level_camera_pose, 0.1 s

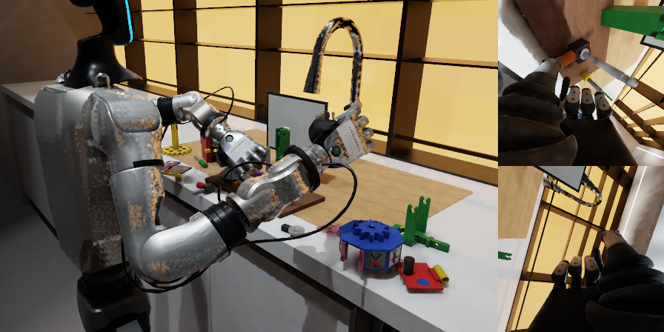R 144 142 671, 2 -26 97, -94 33 11, 24, tips -5 -76 141, -4 -115 143, 3 -82 91, 19 -84 92, 32 -91 85. L 3 329 833, 26 94 23, 61 2 -79, 23, tips -2 84 137, -2 122 139, 6 89 85, 19 95 84, 32 100 78. Camera 378, 0 33 94, 100 0 0
R536535418502474597406533511024t500500500i500500500m500500500r500500500l500500500 L501582458526594523561502421023t500500500i500500500m500500500r500500500l500500500

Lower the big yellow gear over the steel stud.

R536535418502474597406533510028t500499500i500501500 L500582458526594522561502421028t500501500i500499500
